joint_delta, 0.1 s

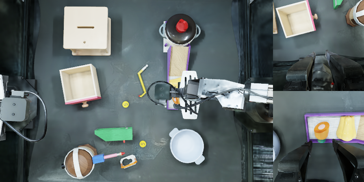R joints -9 -3 37 6 52 -9, 21 -166 72, -8 7 -99, 100 -3 -8, 36. L joints -5 -48 36 1 82 -5, -9 296 251, 0 -34 -94, -100 1 0, 19. Camera -3 1 854, 6 -1 -100, 0 -100 1

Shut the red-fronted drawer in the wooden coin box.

R499498498500500500499 L500500500500500500499
